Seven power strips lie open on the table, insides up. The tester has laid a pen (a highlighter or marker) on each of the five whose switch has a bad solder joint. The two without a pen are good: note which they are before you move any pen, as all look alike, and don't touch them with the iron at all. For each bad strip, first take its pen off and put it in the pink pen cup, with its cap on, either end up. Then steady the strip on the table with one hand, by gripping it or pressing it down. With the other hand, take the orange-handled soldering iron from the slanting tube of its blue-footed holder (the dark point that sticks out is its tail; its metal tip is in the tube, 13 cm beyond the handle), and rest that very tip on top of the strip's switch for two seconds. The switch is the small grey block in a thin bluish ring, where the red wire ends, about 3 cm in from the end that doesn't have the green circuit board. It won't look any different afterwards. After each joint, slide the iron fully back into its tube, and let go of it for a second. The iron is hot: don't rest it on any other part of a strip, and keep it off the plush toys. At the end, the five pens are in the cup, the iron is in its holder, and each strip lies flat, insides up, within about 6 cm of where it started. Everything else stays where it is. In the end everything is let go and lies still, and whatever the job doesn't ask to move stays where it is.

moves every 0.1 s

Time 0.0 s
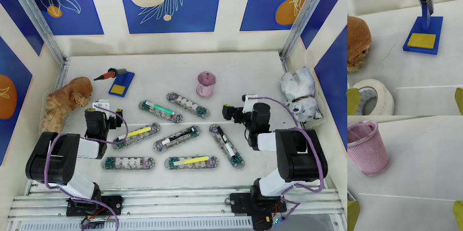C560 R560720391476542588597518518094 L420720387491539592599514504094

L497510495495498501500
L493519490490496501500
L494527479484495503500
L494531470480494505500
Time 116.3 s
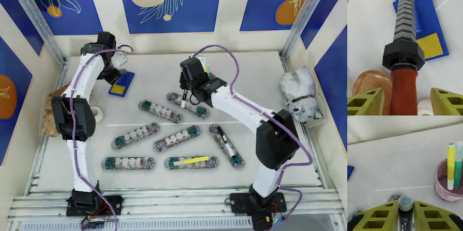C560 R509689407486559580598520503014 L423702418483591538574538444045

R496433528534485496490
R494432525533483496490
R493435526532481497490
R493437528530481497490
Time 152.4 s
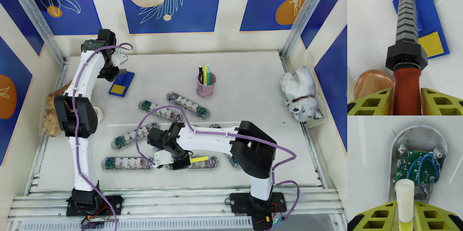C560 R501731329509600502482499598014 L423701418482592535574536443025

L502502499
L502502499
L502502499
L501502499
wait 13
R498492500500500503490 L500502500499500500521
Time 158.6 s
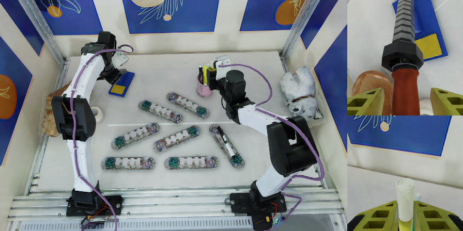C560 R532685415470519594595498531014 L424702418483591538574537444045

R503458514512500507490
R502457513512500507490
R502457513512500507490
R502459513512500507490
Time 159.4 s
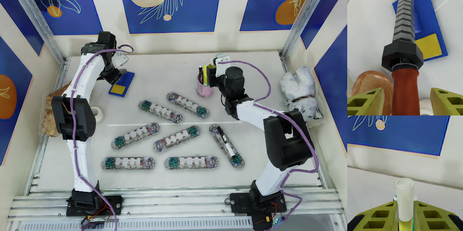C560 R533687419471519594595498530014 L424702418483591538574537444045

R502455505513500507490
R502455505513500507490
R502458504512500506490
R501468501509499505490
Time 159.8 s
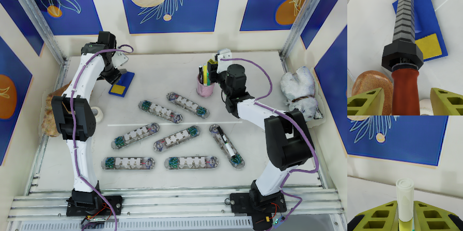C560 R533680421470512595595499530013 L424702418483591538574537444045

R500478499506499503490
R500485497504499502490
R500488497
R501490497
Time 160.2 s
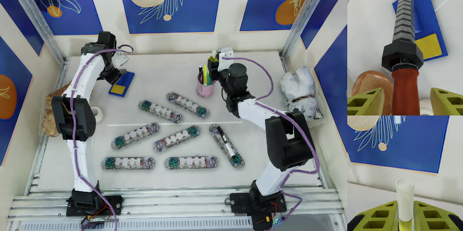C560 R533677421469507595595500531013 L424702418483591538574537444045

R501495498
hold
R500503500
R500504500
R500504500
R500504500
R500504500
R500504500
R500504500
R500504500
R500504500
R500504500
R500504500
R500504500
R500516502496501498490
R500528504494501498490
R500543506491501497490
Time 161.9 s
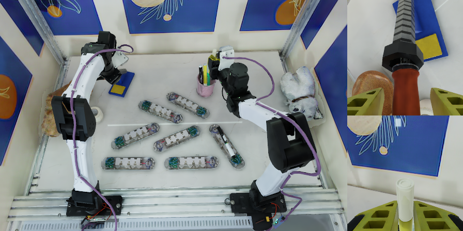C560 R533675420469506595595500531013 L424702418483591538574537444045

R499557508487501496490
R499562508486501495490
R500561506487501495490
R501557505488501496490
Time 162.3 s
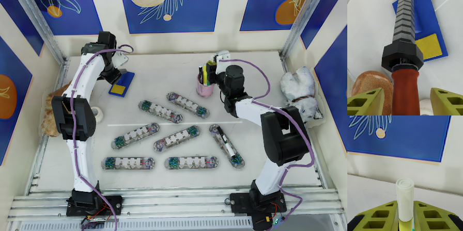C560 R532685422469514594595501531013 L424702418483591538574537444045

R501554504488501496490
R502550503489501496490
R502539501491501497490
R503536501492501497490
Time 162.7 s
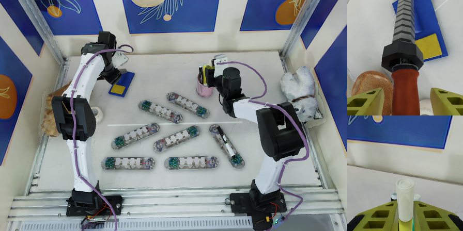C560 R532694423470520593595501531013 L424702418483591538574537444045

R503535500492501497490
R503537500492501497490
R503537500492501497490
R503536500492501497490
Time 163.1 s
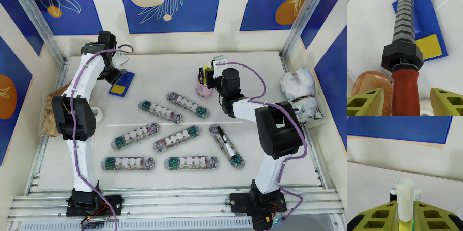C560 R532697424470523592595501531013 L424702418483591538574537444045

R503535500492501497490
R503534500493501497490
R503533499493501498490
R503530499493501498490
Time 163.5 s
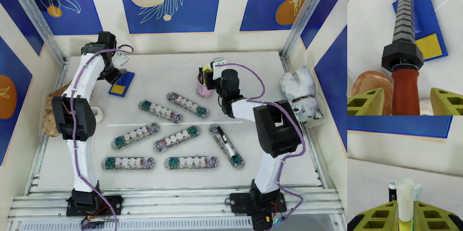C560 R532700424470525592595501531013 L424702418483591538574537444045

R503526499494501498490
R503525499494501498514 L500500500500500500460
R503525499494501498513 L500500500500500500460
R503525499494501498511 L500500500500500500475
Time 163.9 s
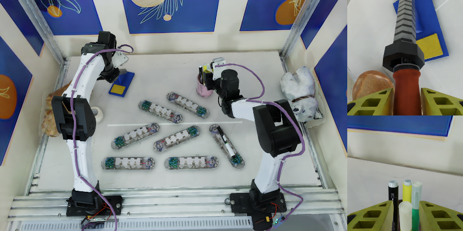C560 R532702424470526592595501531025 L424702418482591538574538445026

R503523499495501498500 L500500499500500500475
R502516498496501498500 L500500499500500500475
R502510498
R501505498
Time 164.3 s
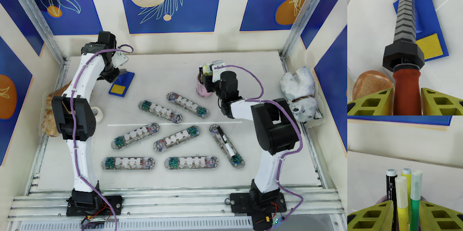C560 R532706424470530591595501531025 L424702418482591538574538445026

R501503499
R500502499
hold
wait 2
R500491500502500501500 L497492488
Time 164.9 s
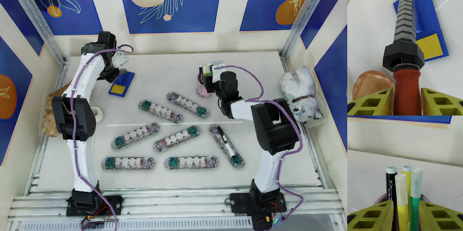C560 R532707423471531591595501531025 L424702418482591538574538445026

R500483499504500501500 L494483476501500499490
R503467493507500502500 L489469458503499499490
R505451487511500503500 L485455442503498499490
R511446477511504504500 L484453436502498500490
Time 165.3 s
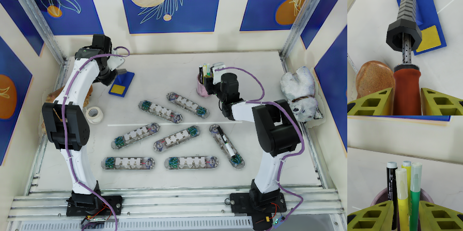C560 R533707421471531590595501531025 L422697411483589543575540447026

R515444471510507505500 L486458441502498500490
R518452467507510506500 L488468450503499500490
R515465476505508505500 L491479465
R505480472501507505500 L495481465502502499490
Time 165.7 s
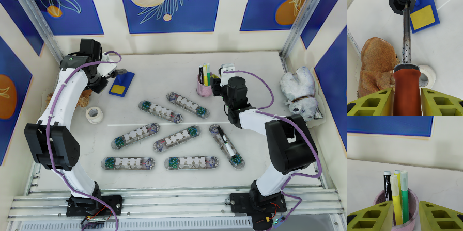C560 R539696412478525594597502523025 L418686395482588544576541450026

R495492466498506505500 L500479462503505498490
R489498457495506505500 L503477455503508498490
R491491468498506505500 L504479463503508498490
R496492470498507505500 L513485474502511498490
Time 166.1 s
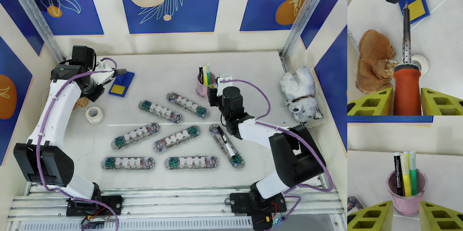C560 R535699401480531593598505519025 L419681384486587547575540447026

R500497468497509505500 L522493483500514498490
R499504460494509505500 L529499484497516498490
R499499469496508505500 L525497486498514499490
R498497470497508505500 L526496486499515498490
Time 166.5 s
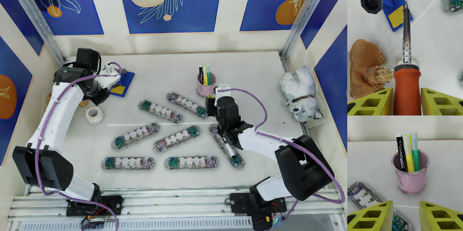C560 R534703390485537592599508513025 L426682381493589545568537437026

R497499467497508505500 L526496485499515498490
R493501459496508505500 L531496483499518498490
R496498469498507505500 L525494485500515498490
R500500469497509505500 L524495484499515498490
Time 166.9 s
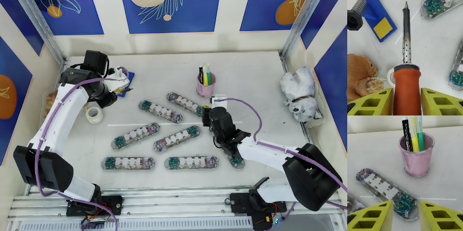C560 R530705380486541590599510511025 L433684378500590543560534428026

R503505467495511506500 L525495483499515498490
R501508459494511506500 L530496481499518498490
R503504469496509505500 L524495483499515498490
R504505468496510505500 L524495484499515498490
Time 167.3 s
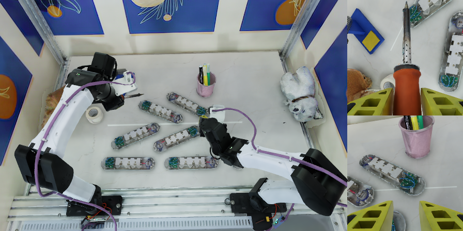C560 R528709369490547588599514503025 L442685375508592539549531418026

R503505465496510505500 L526495485499516497490
R498506458495509506500 L532496484498518497490
R503502469497509505500 L524496487499515497490
R506503470497510504474 L524497487498515497490
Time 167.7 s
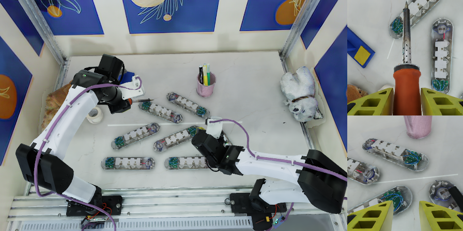C560 R524713358491552585598517500025 L449685372514592536539528412026

R504503468496511505474 L527498487498516497490
R498503461495510506491 L533499484497519497490
R500498474497509506500 L526499488497515498490
R498496475498508505500 L525499489497515498490
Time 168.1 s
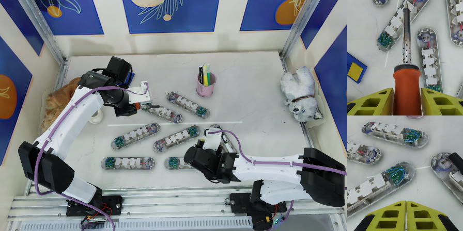C560 R522717347491557581598521495000 L456686368521593531526525407026

R496497472499507504500 L527498489497516498490
R488496464499504503500 L533496488497519497490
R485502467499501498500 L539497486496521496490
R485507473500499493500 L542498484496523495490
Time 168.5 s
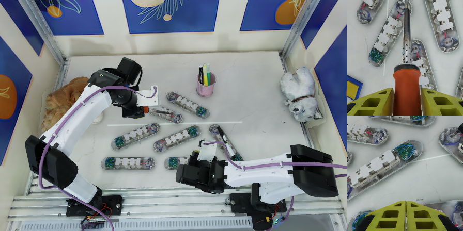C560 R515720335490561578597523495000 L466688365526594522510520403026

R490507482501499492500 L536498486496520496490
R499512490502500488500 L536498482495522496490
R506517497503501485500 L538498479494523496490
R508513500503501487500 L530497481495519496490
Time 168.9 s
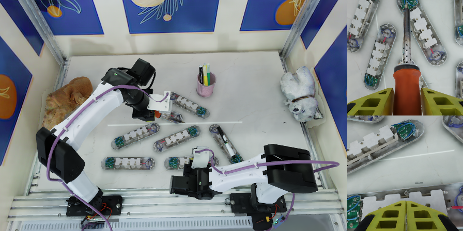C560 R514727331495564577599513496000 L476689362531594514493517402026

R506502501504500491500 L533498481495520496490
R502491501504500497500 L536498482494522496490
R502491501503500497500 L532496486495519496490
R502491501503500497500 L535499482494521496490
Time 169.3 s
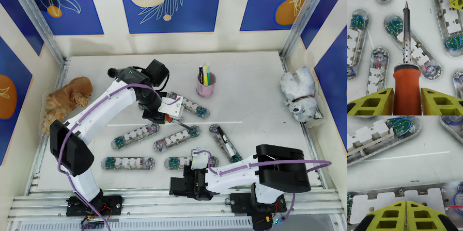C560 R515730331499564577600507495000 L487691358535594503474512404026

R502491501503500497500 L535499478493522496490
R502491501503500498500 L530497480494519496490
R502493501503500498500 L533501478493520497490
R502496501 L533504477492521498490
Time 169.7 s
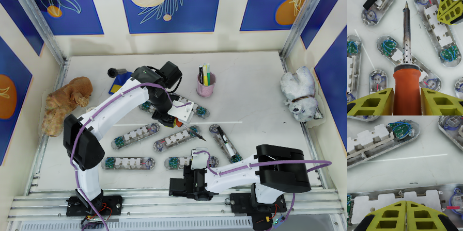C560 R515728331500563578600506496000 L496692355536593494459510409026

R501497501 L527502481493517498490
L523514485492513500490
L517520490491509503490
L516519494492507503490
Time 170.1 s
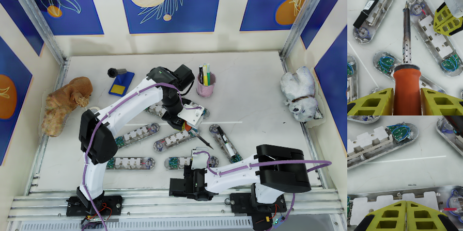C560 R515727332501562579600504496000 L504697353534593485448505415026

R500502500500500500500 L512521493492506503490
R500504500499500499500 L505518490492504503490
R501506500499500498500 L502514491492503503490
R501507500 L502513491493503502490
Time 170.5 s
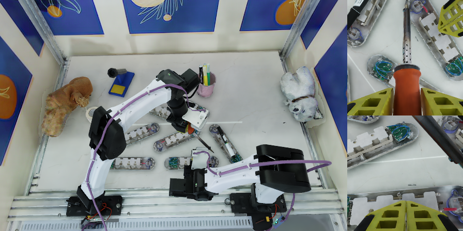C560 R515728332501562579600504496000 L507705354529594479446498416026

R501507500499500497500 L502509491493503502490
R502509499499500496500 L501503491495503500490
R503511499499500495500 L501499491495503500490
R503511499499500495500 L501497490496503499490
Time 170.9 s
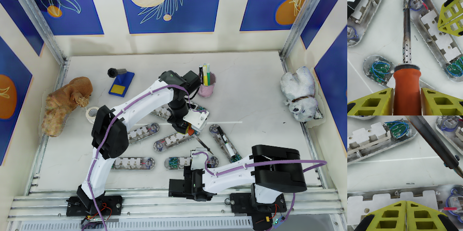C560 R516729332503562579600501496000 L507708354527594478446496416026

R502510498498500497500 L501497490496502499490
R501511495496500498500 L501497490496502499490
R502513493494500499500 L501497491496502500490
R502514492493500499500 L500498493497502500490
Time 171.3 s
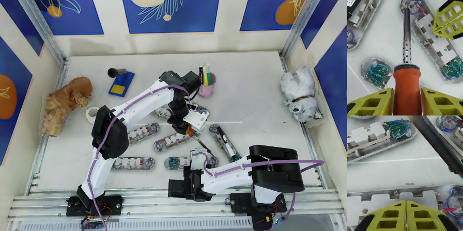C560 R516730332504561579600500496000 L508707352528593475445494417026

R501514492493500499500 L500498496
R502514493493500499500
R502514493493500499500
R502514492493499499500
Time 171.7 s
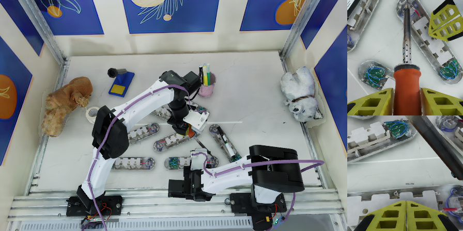C560 R516730332504561579600500495000 L508707351527592474444493417026

R502514493493500499500
R502513493493500499500
R501513493493500499500
R502512493494500499500
R502512493494500499500 L499502500
R502512493493500499500 L498504499499500501490
R502512494493500499500 L497506498498500502490
R502512493493500499500 L496509496498500503490
R502512493493500499500 L496508496498500503490
R502512493493500499500 L496506497
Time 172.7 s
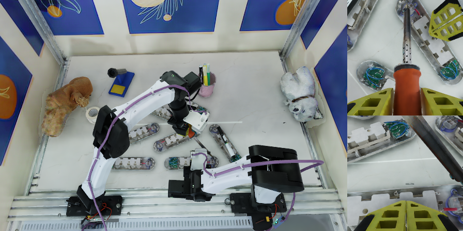C560 R516730332504561579600500496000 L508708351527592473444492418026

R502512493493500499500 L496506497
R502512493493500499500 L496506497
R502512493493500499500 L496506497
R502512493493500499500 L496506497
R502512493493500499500 L496505497
R502512493493500499500 L497505497
R502512493493500499500 L498503498
R502512493493500499500 L498502499
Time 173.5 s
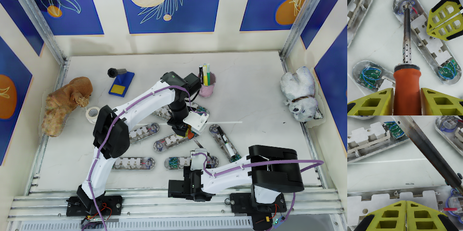C560 R516730332504561579600500496000 L507709350526592472444490418026

R502512493493500499500
R502512493493500499500
R502512493493500499500
R502512493493500499500
R502512493493500499500 L500500501
R502512493493500499500 L501500502
R502512493493500499500
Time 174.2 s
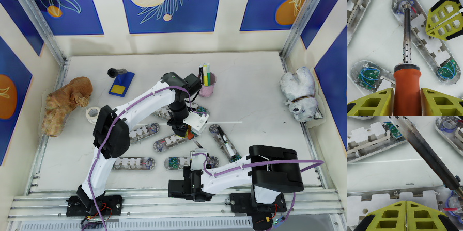C560 R516730332504561579600500496000 L507709350525592471444490418026

R502512493493500499500
R502512493493500499500 L501498502
R502512493493500499500 L501498502
R502512493493500499500 L501497502
R502512493493500499500 L501498502
R502512493493500499500 L501498502
R502512493493500499500 L502498502
R502512493493500499500 L502498502
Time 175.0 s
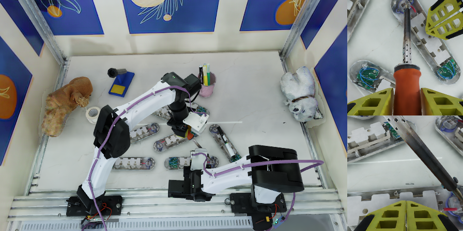C560 R516730332504561579600500496000 L507709350525593471444489418026

R501512493493500499500 L502498501
R502512493493500499500
R502512493493500499500
R502512493493500499500
R502512493493500499500 L499500500
R502512493493500499500
R502512493493500499500
R502512493493500499500
R502512493493500499500
R502512493493500499500
R502512493493500499500
R502512493493500499500
R502512493493500499500
R502512493493500499500
R502512493493500499500
R502512493493500499500
R502512493493500499500 L499501500
R502512493493500499500 L499502499
R502512493493500499500 L499503499
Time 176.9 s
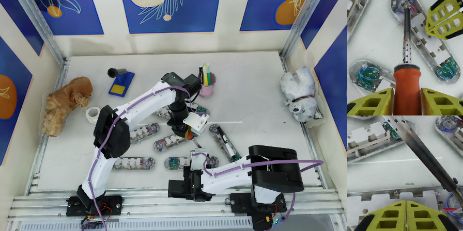C560 R516730332504561579600500496000 L506710350524593471444489418025

R502512493493500499500 L500503500500500500490
R502512493493500499500 L502502502
R502512493493500499500 L503502503500500499490
R502512493493500499500 L503503503
R502512493493500499500 L503505503
R502512494493500499500 L503505502
R502512493493500499500 L504505502
R502512493493500499500 L504504502
R502512493493500499500 L504504503
R502512493493500499500 L503504504500500500490
R502512493493500499500 L503505504
